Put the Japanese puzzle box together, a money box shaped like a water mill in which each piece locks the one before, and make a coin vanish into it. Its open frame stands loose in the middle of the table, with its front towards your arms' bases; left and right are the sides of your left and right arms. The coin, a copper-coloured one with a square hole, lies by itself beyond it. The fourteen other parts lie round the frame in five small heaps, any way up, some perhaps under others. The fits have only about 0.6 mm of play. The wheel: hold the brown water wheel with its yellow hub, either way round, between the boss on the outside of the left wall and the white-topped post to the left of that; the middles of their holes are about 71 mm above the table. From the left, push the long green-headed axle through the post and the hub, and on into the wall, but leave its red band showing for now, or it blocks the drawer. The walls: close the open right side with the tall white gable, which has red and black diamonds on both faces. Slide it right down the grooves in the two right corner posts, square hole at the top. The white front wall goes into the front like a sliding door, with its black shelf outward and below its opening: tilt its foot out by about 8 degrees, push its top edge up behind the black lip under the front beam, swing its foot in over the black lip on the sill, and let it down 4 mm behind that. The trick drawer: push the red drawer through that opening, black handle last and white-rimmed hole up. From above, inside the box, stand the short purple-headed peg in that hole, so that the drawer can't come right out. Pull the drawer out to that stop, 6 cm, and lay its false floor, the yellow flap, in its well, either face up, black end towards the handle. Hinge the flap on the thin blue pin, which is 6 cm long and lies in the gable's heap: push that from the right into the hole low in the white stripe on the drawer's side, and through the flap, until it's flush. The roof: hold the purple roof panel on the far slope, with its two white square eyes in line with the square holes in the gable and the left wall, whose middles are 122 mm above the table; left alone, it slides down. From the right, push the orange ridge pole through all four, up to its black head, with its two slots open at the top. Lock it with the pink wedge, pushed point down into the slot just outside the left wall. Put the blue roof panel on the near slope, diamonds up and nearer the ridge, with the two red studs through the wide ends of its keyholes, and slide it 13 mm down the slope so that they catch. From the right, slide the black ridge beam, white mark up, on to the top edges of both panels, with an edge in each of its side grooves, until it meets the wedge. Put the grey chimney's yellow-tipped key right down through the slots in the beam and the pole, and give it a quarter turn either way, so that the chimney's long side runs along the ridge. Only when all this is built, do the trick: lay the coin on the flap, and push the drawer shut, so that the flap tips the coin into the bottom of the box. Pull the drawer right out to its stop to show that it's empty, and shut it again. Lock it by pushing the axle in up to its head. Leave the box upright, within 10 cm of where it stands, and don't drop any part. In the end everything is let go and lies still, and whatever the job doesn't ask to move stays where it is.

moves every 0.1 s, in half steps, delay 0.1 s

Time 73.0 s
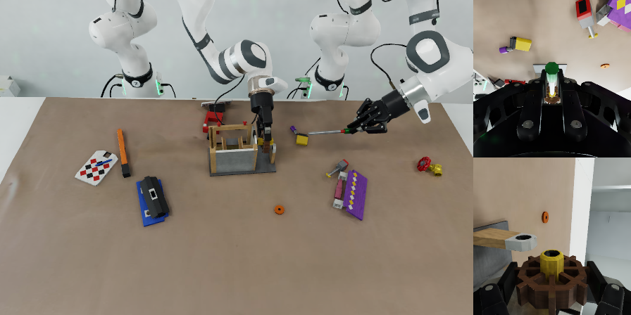C553 R526691405508539408503408461076e435588490 L592680415430571493509499400016e611576522

R500502498
R500508498
R498508498
R498506498
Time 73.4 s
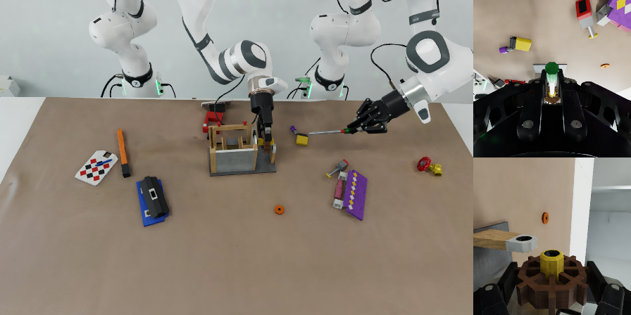C553 R526691405508538408503408462076e436588490 L592680415430571493509499400016e611576522

hold
hold
R498502498
R498506498
R498510500
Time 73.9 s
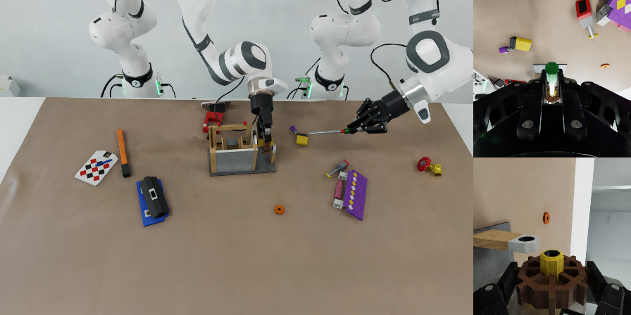C553 R526692405508538408503408462076e436588490 L592680415430571493509499400016e611576522

R498514500
R498514500
R500514500
R498514500
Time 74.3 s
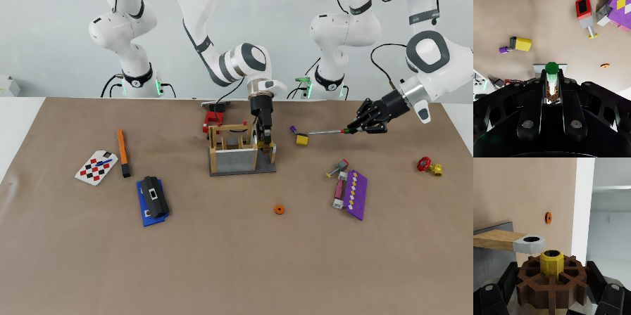C553 R526693404508538408503408462076e437589489 L592680415430571493509499400016e611576522

R498516500
R498520502
R496522502
R496520502
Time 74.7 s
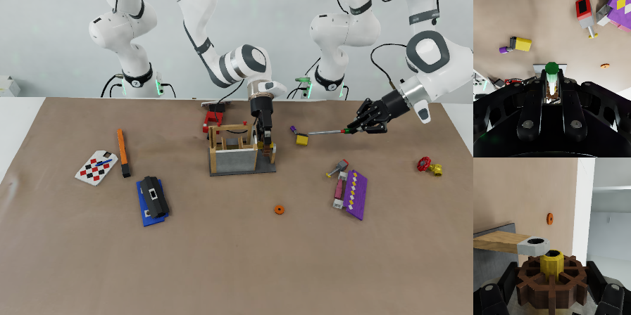C553 R527695404509538408503408462076e437590488 L592680415430571493509499400016e611576522

R496516502
R496514502
R498514502
R498512502
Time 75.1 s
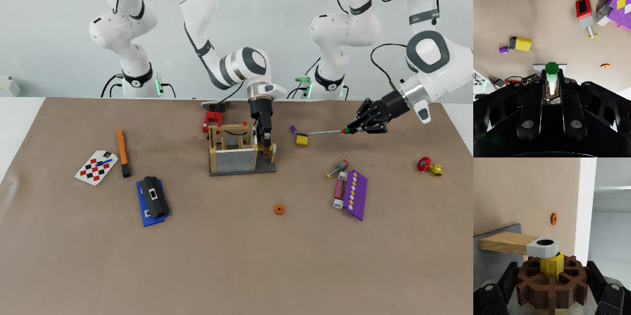C553 R527697404509539408503408462076e438591487 L592680415430571493509499400016e611576522

R498508502
R498504502
R498502502
hold
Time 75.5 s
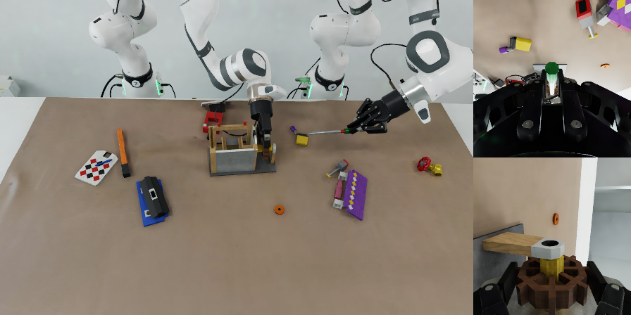C553 R527698404508539408503408462076e439591487 L592680415430571493509499400016e611576522

hold
hold
hold
hold
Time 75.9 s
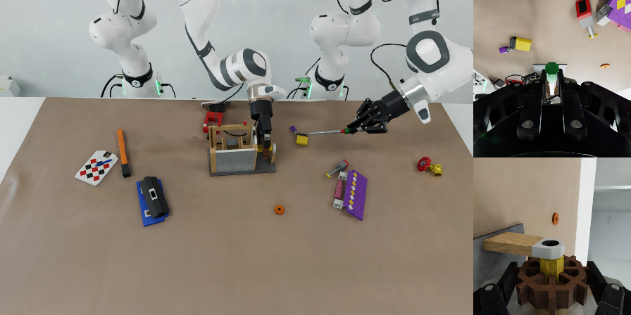C553 R527698404508538408503407462076e439591487 L592680415430571493509499400016e611576522

hold
hold
L480516498500500502490
L460534495500500504490
L446558495
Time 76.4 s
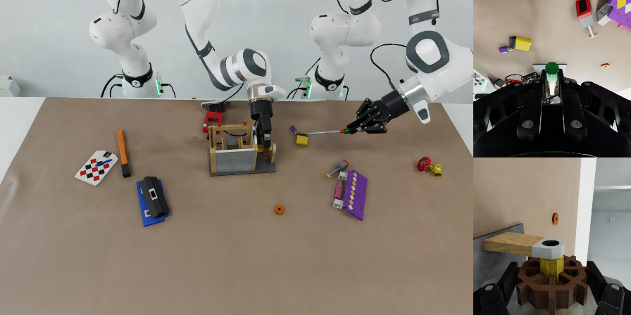C553 R527698404508538408503407462076e439591487 L590681415429570493510500400016e611576520

L442578497500502504490
L446582499
L462562501
L466546499498500500490
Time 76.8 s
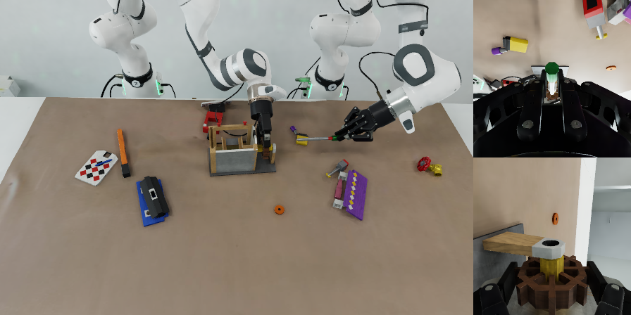C553 R527698404508538408503407462076e439591487 L582691414427568495509501400016e609576514

L466530499
L464524499
L470520504
L472516504
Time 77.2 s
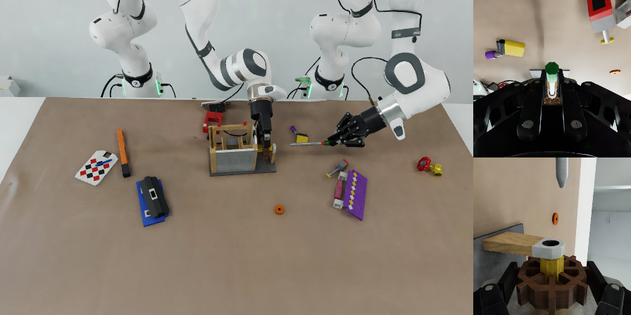C553 R527698404508538408503407462076e439591487 L578694414427568494509501400016e608576510

L476510504
L476508504
L476508504
L474508504
